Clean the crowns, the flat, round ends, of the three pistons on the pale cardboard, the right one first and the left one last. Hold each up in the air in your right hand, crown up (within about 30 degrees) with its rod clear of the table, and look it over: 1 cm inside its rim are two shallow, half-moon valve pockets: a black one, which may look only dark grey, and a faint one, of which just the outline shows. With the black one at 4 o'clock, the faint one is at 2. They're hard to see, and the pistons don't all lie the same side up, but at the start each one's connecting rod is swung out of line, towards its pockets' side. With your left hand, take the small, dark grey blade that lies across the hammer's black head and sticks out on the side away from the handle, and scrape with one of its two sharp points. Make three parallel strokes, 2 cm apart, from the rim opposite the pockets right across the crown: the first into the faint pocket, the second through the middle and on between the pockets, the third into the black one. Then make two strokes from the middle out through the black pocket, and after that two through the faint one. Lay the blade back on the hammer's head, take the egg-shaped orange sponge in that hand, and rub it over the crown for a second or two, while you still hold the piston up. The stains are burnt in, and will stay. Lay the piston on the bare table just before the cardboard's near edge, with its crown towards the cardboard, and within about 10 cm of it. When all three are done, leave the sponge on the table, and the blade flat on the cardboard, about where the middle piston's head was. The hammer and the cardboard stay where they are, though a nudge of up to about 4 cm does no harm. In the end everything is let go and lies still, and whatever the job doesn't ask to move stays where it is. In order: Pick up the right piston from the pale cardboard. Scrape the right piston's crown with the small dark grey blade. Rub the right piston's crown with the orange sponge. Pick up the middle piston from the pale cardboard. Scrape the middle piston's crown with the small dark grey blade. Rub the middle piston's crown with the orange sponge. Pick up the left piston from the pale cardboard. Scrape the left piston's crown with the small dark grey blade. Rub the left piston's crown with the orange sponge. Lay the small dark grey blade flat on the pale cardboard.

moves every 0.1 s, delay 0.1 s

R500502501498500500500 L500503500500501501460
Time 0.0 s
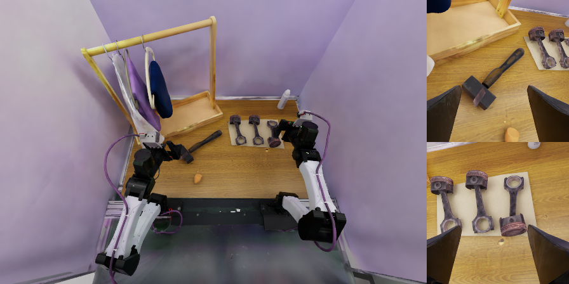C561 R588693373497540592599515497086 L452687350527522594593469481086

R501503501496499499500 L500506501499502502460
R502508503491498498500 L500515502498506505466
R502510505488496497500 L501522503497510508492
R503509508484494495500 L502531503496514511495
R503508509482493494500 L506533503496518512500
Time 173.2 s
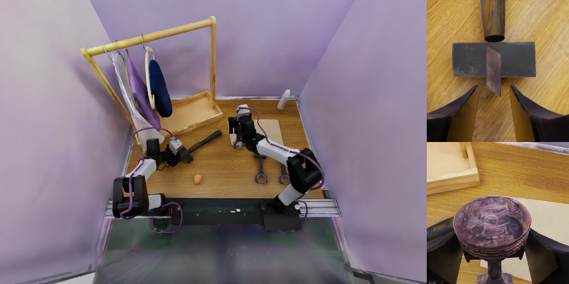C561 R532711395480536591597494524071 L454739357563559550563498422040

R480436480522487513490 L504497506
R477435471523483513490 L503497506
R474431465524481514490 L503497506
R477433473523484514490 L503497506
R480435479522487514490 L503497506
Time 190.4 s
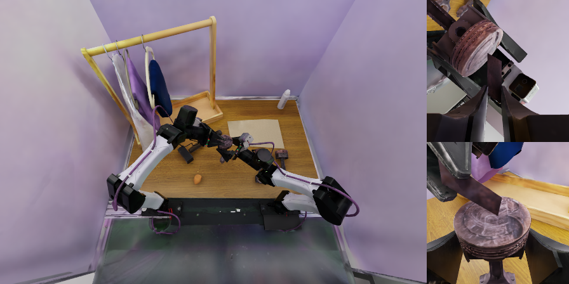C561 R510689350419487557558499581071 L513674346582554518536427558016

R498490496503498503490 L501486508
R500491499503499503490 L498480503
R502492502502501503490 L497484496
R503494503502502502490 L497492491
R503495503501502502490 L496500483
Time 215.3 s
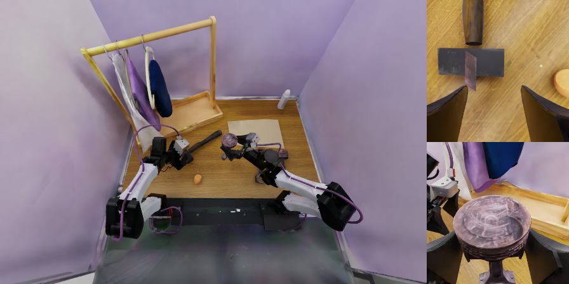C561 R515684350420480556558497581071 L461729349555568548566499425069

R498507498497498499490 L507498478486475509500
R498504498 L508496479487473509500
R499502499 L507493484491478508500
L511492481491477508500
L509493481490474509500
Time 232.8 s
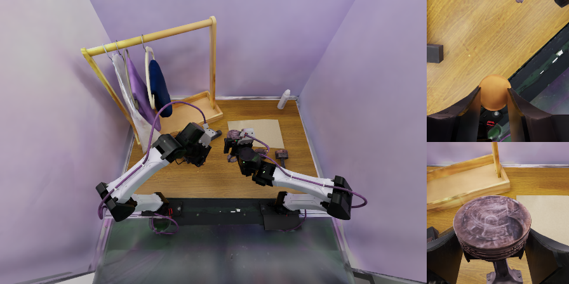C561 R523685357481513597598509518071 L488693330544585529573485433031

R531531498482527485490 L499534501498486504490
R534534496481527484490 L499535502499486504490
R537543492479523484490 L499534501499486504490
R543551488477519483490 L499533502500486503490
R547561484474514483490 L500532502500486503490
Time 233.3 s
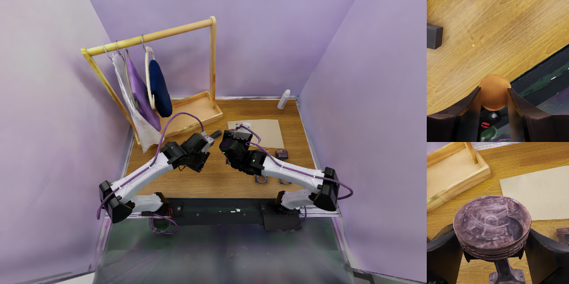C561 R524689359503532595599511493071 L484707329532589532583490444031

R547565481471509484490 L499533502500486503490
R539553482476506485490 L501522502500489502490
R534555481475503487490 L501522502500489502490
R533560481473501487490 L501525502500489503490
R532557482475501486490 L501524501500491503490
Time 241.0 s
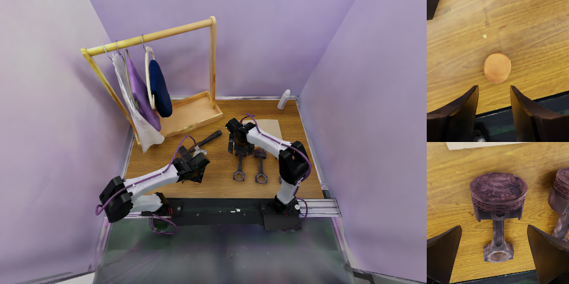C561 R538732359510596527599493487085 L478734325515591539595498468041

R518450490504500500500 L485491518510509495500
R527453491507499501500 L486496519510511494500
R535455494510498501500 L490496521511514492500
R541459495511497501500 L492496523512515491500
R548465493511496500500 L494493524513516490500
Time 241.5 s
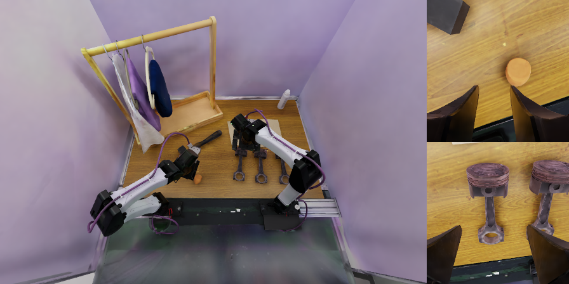C561 R543717356507594534599497488085 L469732331522586547592497462040

R549471493511495499500 L497491524514517490500
R548474493511494498500 L497491524515517489500
R534480497509494499500 L502493518512514491500
R532479499510494500500 L502492519512515491500
R533479500511493500500 L502490520513516491500
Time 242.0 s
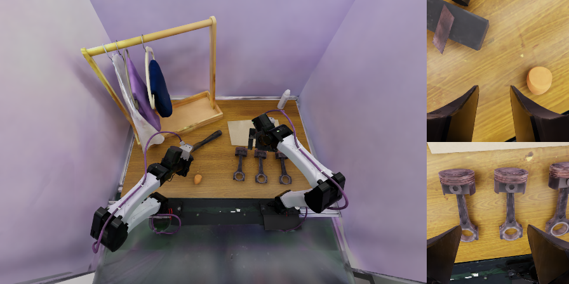C561 R560707353506589545600498490085 L463731338534578553588495452040

R539478498512493500500 L497490524515516489500
R528479498510494501500 L500491519513513491500
R526477499511492502500 L503489518514516491500
R526479499511491502500 L503487520515517490500
R534478498512491502500 L498487523517517489500
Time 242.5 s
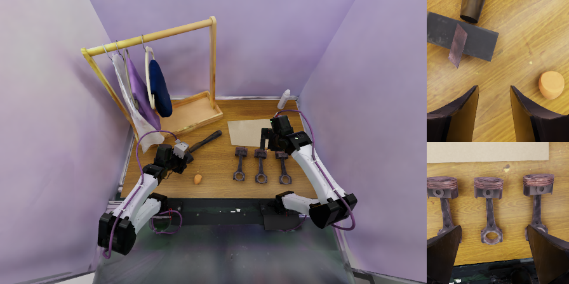C561 R573700352506583555600497494085 L460730343544570556582494443040

R525481499510492502500 L499490518514514491500
R521478499511490502500 L501489518515517491500
R518481501511488502500 L501488519517519490500
R521481501511490502500 L497488521517517490500
R518481501511491502500 L496492521517517490500
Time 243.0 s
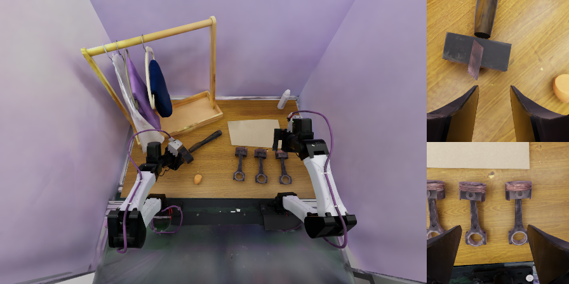C561 R586694350504578562600499496085 L455729350555559558576493435040

R508483502510490501500 L501493519518518490500
R501487504508490502500 L502494516516516491500
R499489505507492501500 L503496512515513493500
R497489505507493501500 L505496508513511495500
R496489505507495501500 L506498505511509496500
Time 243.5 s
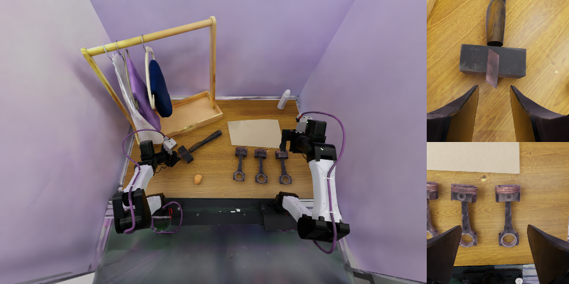C561 R591692349501575566600499500085 L452731356566549557568495427040

R497489505506496501500 L504500504509508496500
R498490505506497501500 L503500503508506496500
R498490505506497501500 L503500503507505496500
R498490504506497501500 L504501502506505496500
R499492503505498501500 L504499502506504497500
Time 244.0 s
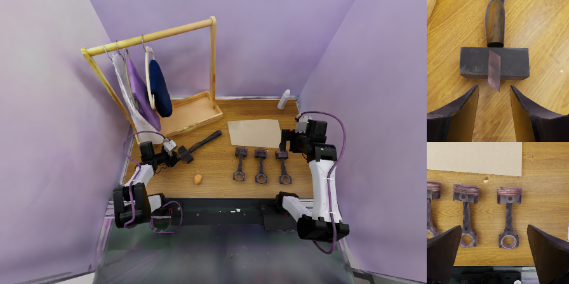C561 R590691349498574567600500503085 L452733356568546557565497424040

R499495502503499501500 L504498501505504497500
R499498502 L504496501505504497500
L503494501505504497500
L504495501504504497500
L504495500504504497500
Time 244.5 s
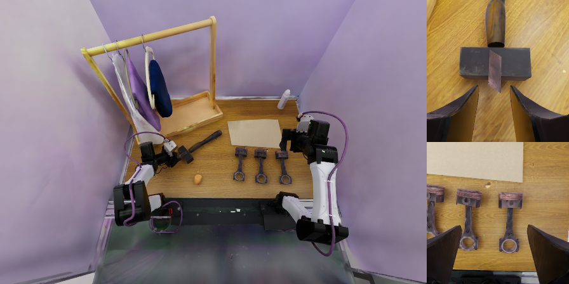C561 R590689350496571570600500505085 L453734357569545557564498424040

L503496500503503497500
L502497499502502498500
L501498499
hold
hold
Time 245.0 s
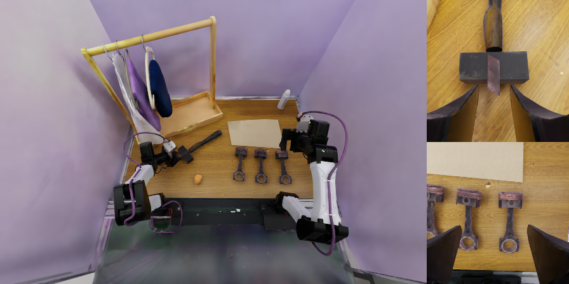C561 R590690350496571570600500505085 L454733357572541556562499422040

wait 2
L499503500
L499504499
L497509499
L496512499
L496513500
L498512501
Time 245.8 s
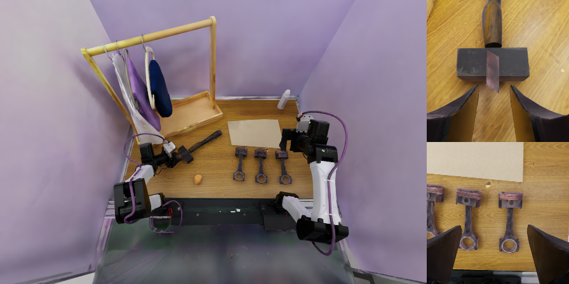C561 R590690350496571570600500505085 L453736356571542556562497422040

L501506504
L503503506
L505500507
L507499507
L507500506
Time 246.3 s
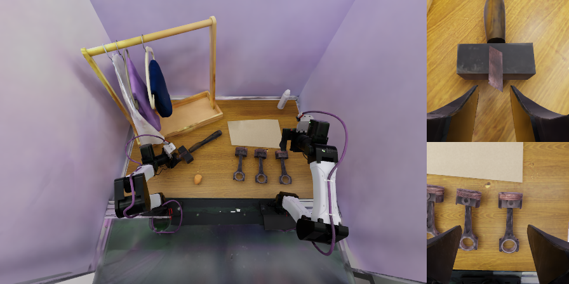C561 R590689350497571570600500505085 L452738357571541557563499422040

L508501505
L506502505
L504502504
L502502503
L501502503
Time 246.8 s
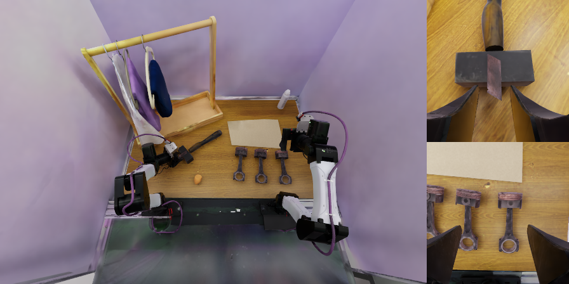C561 R590689350497571570600500505085 L455738358573540556561499421040

L501503502499498501460
L501503502499498501460
L500503502499498501474
L499503501498498501485
L499502500499499501485
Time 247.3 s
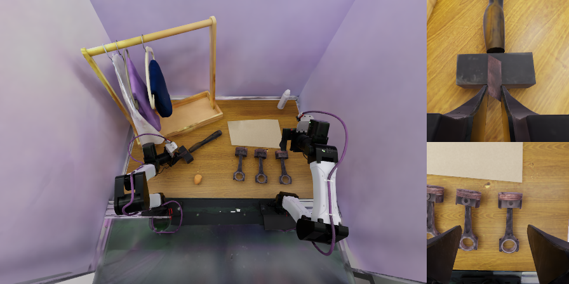C561 R590689350497571570600500505085 L455737359572540557562500422016

L499502499499499501485
L499499499
L499495499
L501485500
L503476501
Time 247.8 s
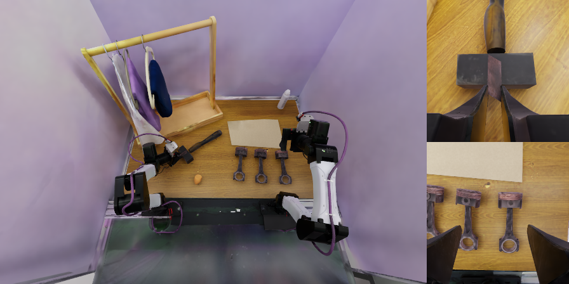C561 R590689350497571570600500505085 L455737359571541557563499422016

L514469508
L525463517
L535469523501499498490
L537476525501497498490
L536480529502495497490
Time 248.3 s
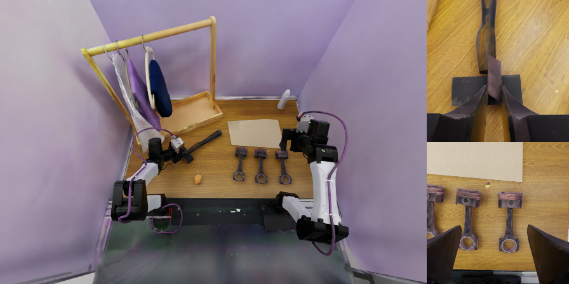C561 R590689350497571570600500505085 L464731361572543554561498420016

L523482527503495498490
L523478532506495498490
L527474534507495497490
L537474536508496497490
L530475531508497497490
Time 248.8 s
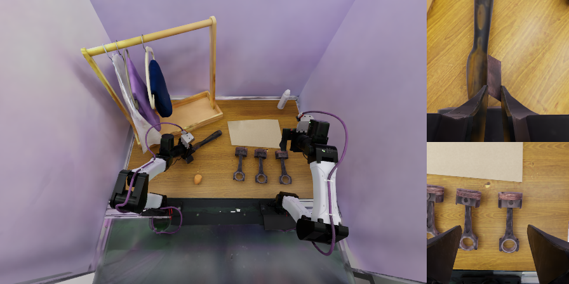C561 R590689350497571570600500505085 L476731366571546554563496422016

L529476532508496497490
L530475533508495497490
L539475535508496497490
L532475529508497496490
L531476529508497496490
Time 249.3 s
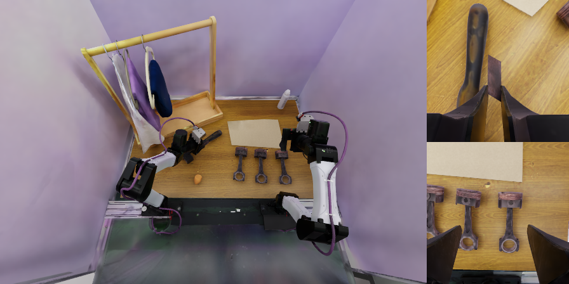C561 R590689350497571570600500505085 L489730373570546555564497423016

L532476530508496496490
L542476533508497496490
L536476527507498495490
L534476528507497495490
L534476529507496495490
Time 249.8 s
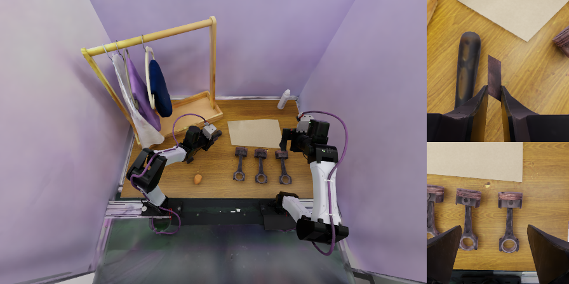C561 R590689350497571570600500505085 L501730379569545557565498424016

L542476532508496495490
L536477525507498495490
L535477525507497495490
L535477527507497495490
L543476531507497495490
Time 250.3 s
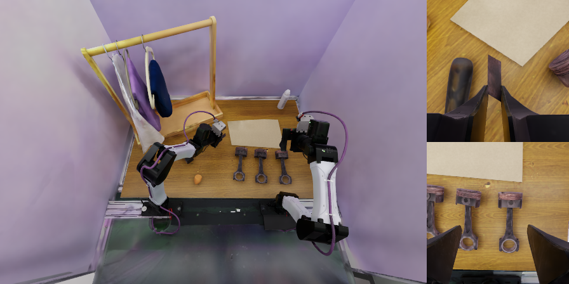C561 R590689350497571570600500505085 L514730385567544559567499425016

L535478524506498495490
L534480522505498496490
L534482523504497496490
L541481527504497496490
L534483521503498497490
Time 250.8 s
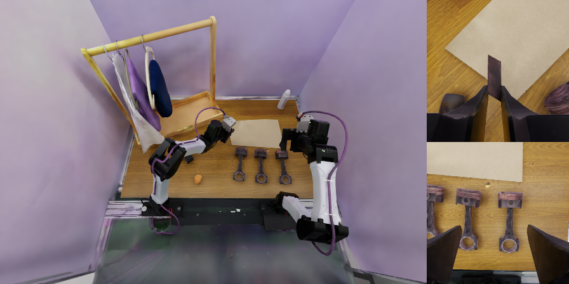C561 R590689350497571570600500505085 L528728392568540562568500426016

L532486519503498498490
L533486521502497498490
L540485526503497497490
L531486520503498497490
L529492519502498498490
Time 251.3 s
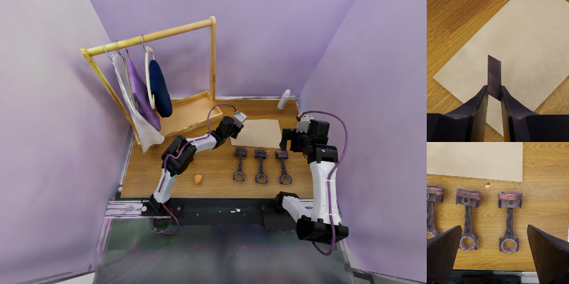C561 R590689350497571570600500505085 L542728399567538564569500428016

L528497522502498498490
L534496530503498497490
L534503531502498498490
L531509529
L528510528
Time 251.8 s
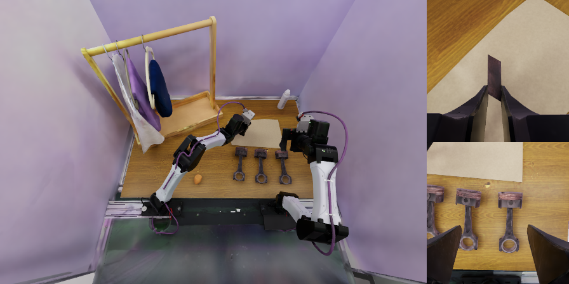C561 R590689350497571570600500505085 L555733407566538565570500429016

L518503520
L514503517
L511500514
L514496517503500497490
L512497515503500497490
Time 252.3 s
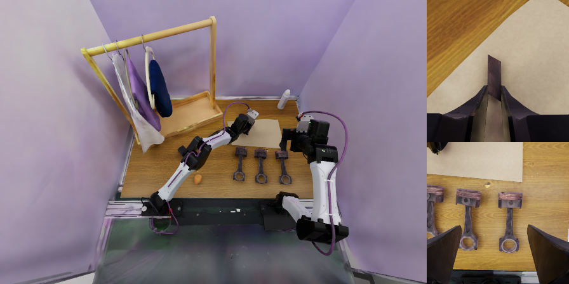C561 R590689350497571570600500505085 L561741413565539565571500429016

L508494511503500497490
L506493509502500498490
L505490509503500497490
L506489509503500497490
L505493508503500497490
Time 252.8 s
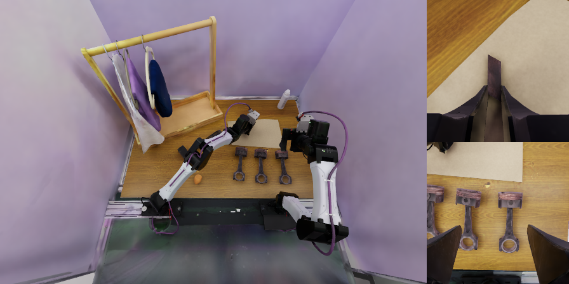C561 R590689350497571570600500505085 L563745415565539565571500429016

L505494508503500497490
L504495508503500498490
L504498507502500498490
L503498506
L502498505
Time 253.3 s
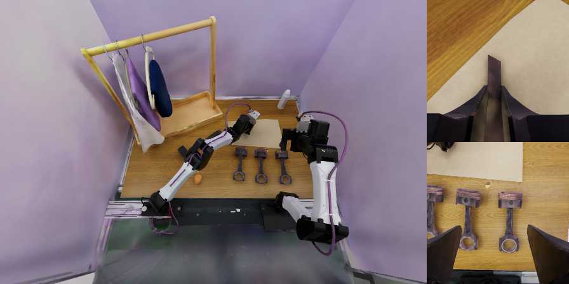C561 R590689350497571570600500505085 L565745416566537565571500429016

L501498505
L501498504
L500498504
L499498502
L499498502
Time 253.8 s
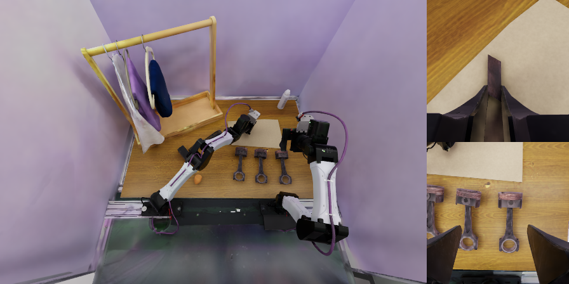C561 R590689350497571570600500505085 L565745417566536566571500429016

L499498502
L499498502
L499498501
L499498501
hold
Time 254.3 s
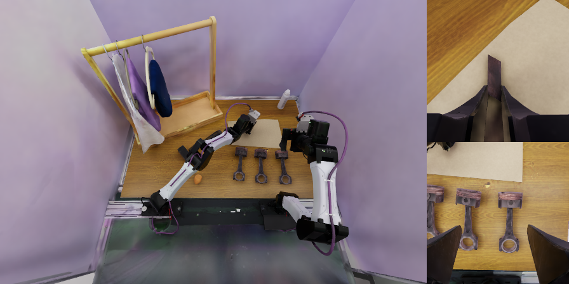C561 R590689350497571570600500505085 L565745417566536566571500429016

hold
L500499500500500500524
L500499500500500500524
L500498500500500500523
hold
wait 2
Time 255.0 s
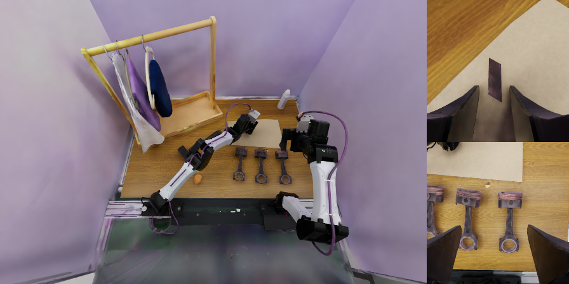C561 R590689350497571570600500505085 L565745417566536566571500430039

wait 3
L499496499
L499494498
L496485495
L493477492
L484465484
L477452478
L470437471502501498500
L469423469505501495500
L481428479507501493500
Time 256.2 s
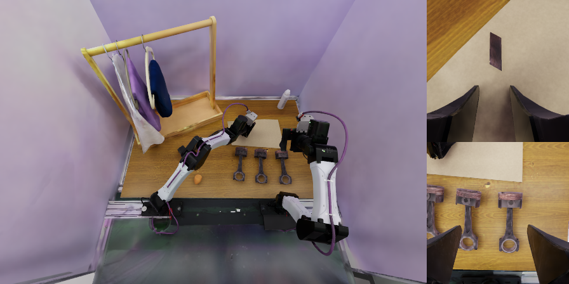C561 R590689350497571570600500505085 L556742408563545563571500430039

L482423479509501491500
L478426477508501492500
L469438469505501495500
L470435469506500495500
L479441477506501494500
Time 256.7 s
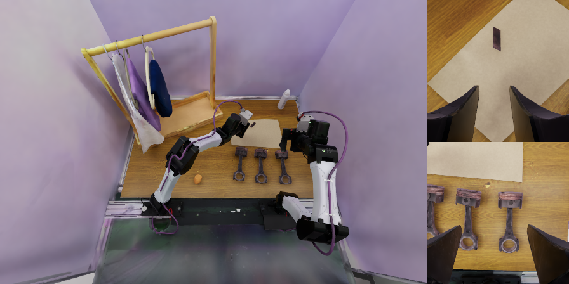C561 R590689350497571570600500505085 L546723398564542564571500430039

L484455482505501495500
L490474490503500497500
L493490492
L496494494
L496493496
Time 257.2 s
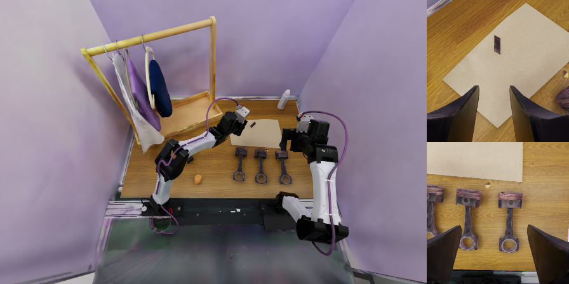C561 R590689350497571570600500505085 L541712394565538566571500430039

L496491496
L496490497
L497489497502500498500
L500485499503500497500
L501485501503500497500
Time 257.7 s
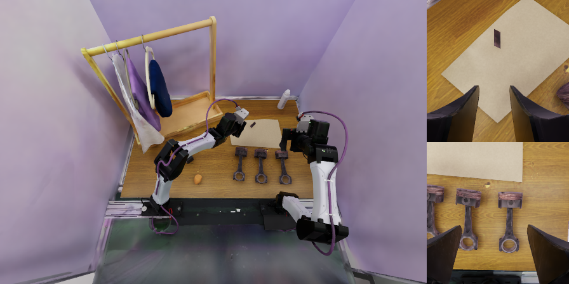C561 R590689350497571570600500505085 L540713393565539565571500430039

L501491501502500498500
L501498501
L501502501
L501503501
L501503501
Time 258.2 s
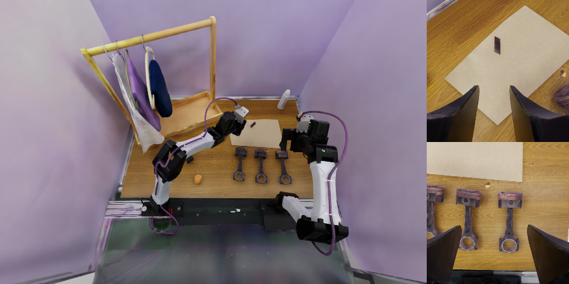C561 R590689350497571570600500505085 L540709393566536566571500430039

L501503501
L500503500
L500503500
L500503500
L501503500
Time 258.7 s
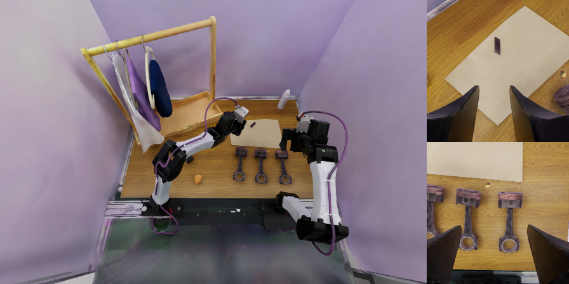C561 R590689350497571570600500505085 L540709393566536566571500430039

L500503500
L500503500
L500503500
L500503500
L500503500
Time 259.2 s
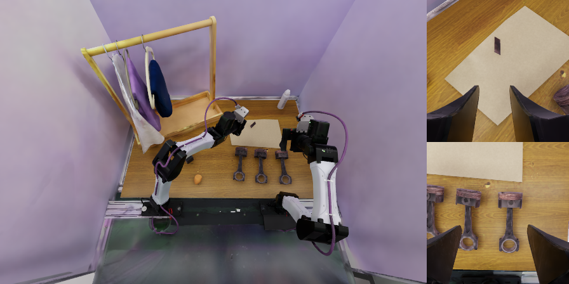C561 R590689350497571570600500505085 L540709393566536566571500430039

L500503500
L500503500
L500503500
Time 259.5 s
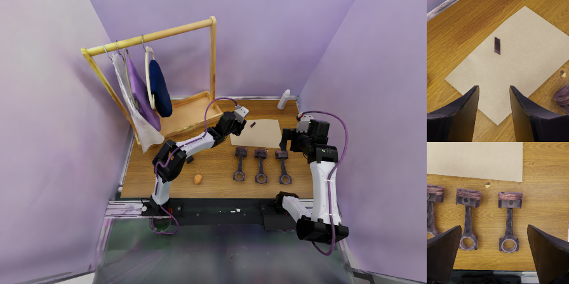C561 R590689350497571570600500505085 L540709393566536566571500430039

L500503500
L500502500
L500502500
done
